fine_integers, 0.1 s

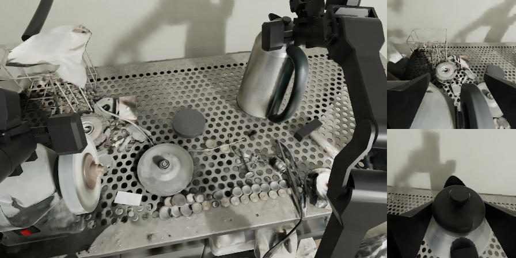R 580 -329 306, 87 10 -49, 12 -99 0, 70. L 359 219 314, 83 -3 -56, -3 -100 1, 86. Camera 65 -5 666, 56 -10 -82, -17 -99 1
58010,-32914,30617,-26552,-1514,-15556,6994,35934,21949,31416,27512,-296,14625,8600

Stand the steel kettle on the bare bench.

57964,-32855,30190,-26550,-1524,-15558,2964,35934,21950,31420,27511,-293,14627,8600
